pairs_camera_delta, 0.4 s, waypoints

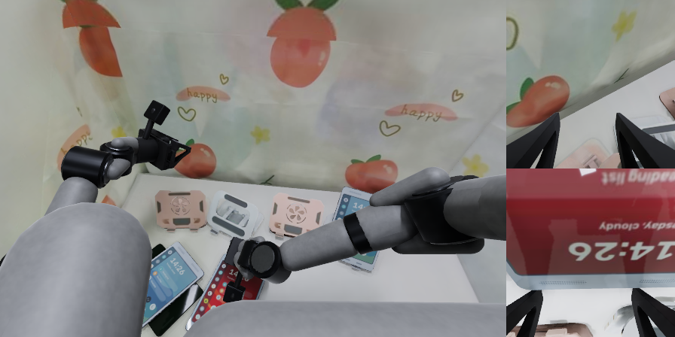R 1 251 683, 13 42 90, -92 -28 27, 74. L -189 -57 651, 52 -15 84, 80 43 -42, 47. Base. Camera 675, 0 -71 -71

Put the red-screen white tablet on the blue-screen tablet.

R: position x=-9 y=+1 z=+2 rotation rx=-0.4 ry=+0.4 rz=+0.0 grip=+10 | L: position x=+0 y=+0 z=+0 grip=-1 | base forward=+0 left=+0 turn_left=+0.0
